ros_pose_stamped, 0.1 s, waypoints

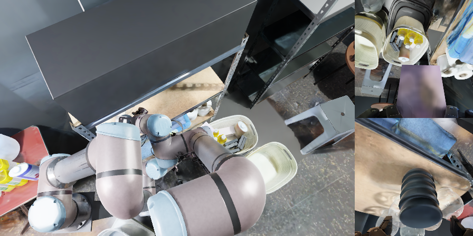R 364 62 123, 35 54 -77, -84 54 0, 87. L 294 -238 -22, 50 -58 -64, 75 66 0, 55. Camera 14 -145 1057, 36 -2 -93, -5 -100 0
right_pose: {position: {x: 0.3644, y: 0.0621, z: 0.1226}, orientation: {x: -0.449, y: 0.826, z: 0.164, w: 0.298}}
right_gripper: {position: 0.0871}
left_pose: {position: {x: 0.2940, y: -0.2383, z: -0.0224}, orientation: {x: 0.375, y: 0.825, z: -0.176, w: 0.385}}
left_gripper: {position: 0.0548}

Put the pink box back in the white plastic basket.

right_pose: {position: {x: 0.3622, y: 0.0329, z: 0.1309}, orientation: {x: -0.454, y: 0.823, z: 0.166, w: 0.298}}
right_gripper: {position: 0.0876}
left_pose: {position: {x: 0.2944, y: -0.2378, z: -0.0223}, orientation: {x: 0.377, y: 0.824, z: -0.173, w: 0.386}}
left_gripper: {position: 0.0152}
